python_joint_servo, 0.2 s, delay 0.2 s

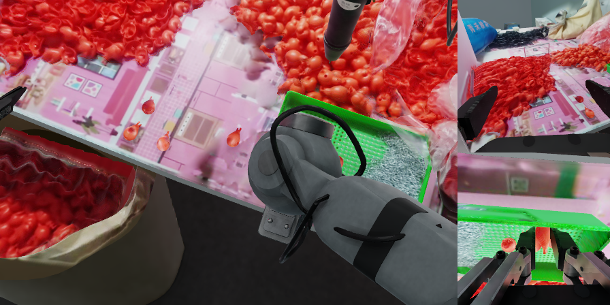R joints -136 -54 89 108 -26 15 -58, 500 -103 27, 38 3 -93, -13 99 -2, 20. L joints 98 -64 -70 -135 -40 32 25, 420 320 179, 93 -27 -26, -27 -96 3, 100. Camera 155 -135 959, 33 15 -93, 41 -91 0
right.servo_j([-2.371, -0.948, 1.556, 1.892, -0.457, 0.267, -1.019])
right.gripper.move(0.020)
left.servo_j([1.713, -1.117, -1.221, -2.352, -0.691, 0.566, 0.439])
left.gripper.move(0.100)

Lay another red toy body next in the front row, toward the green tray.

right.servo_j([-2.278, -0.906, 1.593, 1.972, -0.362, 0.291, -1.090])
right.gripper.move(0.011)
